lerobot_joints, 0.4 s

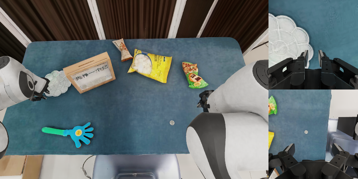R joints 1 -41 1 -152 0 113 44, 339 -240 330, 3 -1 -100, -100 -4 -3, 85. L joints 21 32 2 -116 -2 148 88, 557 484 43, 1 1 -100, -95 32 -1, 24. Camera 210 -23 892, 39 2 -92, -1 -100 -2
{"right_j1.pos": 0.8, "right_j2.pos": -40.7, "right_j3.pos": 0.6, "right_j4.pos": -152.5, "right_j5.pos": 0.1, "right_j6.pos": 113.2, "right_j7.pos": 44.2, "right_grip.pos": 100, "left_j1.pos": 21.2, "left_j2.pos": 32.2, "left_j3.pos": 1.5, "left_j4.pos": -115.6, "left_j5.pos": -1.5, "left_j6.pos": 148.3, "left_j7.pos": 87.8, "left_grip.pos": 29}

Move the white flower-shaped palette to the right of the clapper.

{"right_j1.pos": 0.8, "right_j2.pos": -40.7, "right_j3.pos": 0.6, "right_j4.pos": -152.5, "right_j5.pos": 0.1, "right_j6.pos": 113.2, "right_j7.pos": 44.2, "right_grip.pos": 100, "left_j1.pos": 21.2, "left_j2.pos": 34.7, "left_j3.pos": 1.5, "left_j4.pos": -114.7, "left_j5.pos": -1.5, "left_j6.pos": 150.0, "left_j7.pos": 87.7, "left_grip.pos": 0}
